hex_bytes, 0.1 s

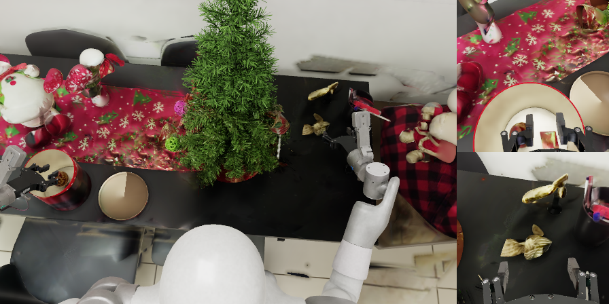R 366 1140 518, -16 57 80, 98 0 19, 71. L -498 1093 370, 42 64 64, 84 0 -54, 27. Camera 1299, 2 93 37, 100 -2 0

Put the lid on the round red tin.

8008008008008008000008088498067EC7FF8199B7
